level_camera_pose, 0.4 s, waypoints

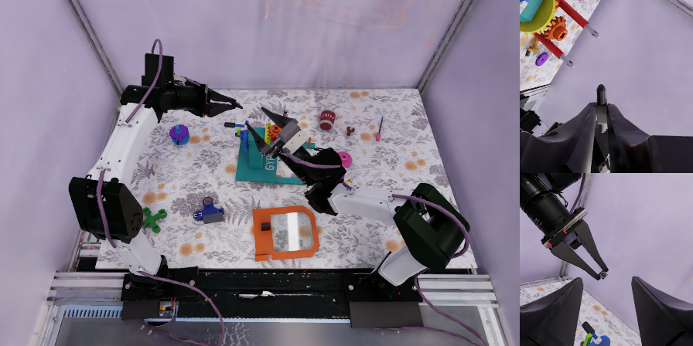R -14 605 511, -68 -47 57, 73 -33 60, 49. L -87 638 593, 75 50 44, 19 -80 57, 9. Camera 965, -1 86 51, 100 1 0
R496651378432453557573467560049 L478660398575550544519420557009

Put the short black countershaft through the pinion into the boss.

R497651378432454557573467560050 L480652396579542544517415549000
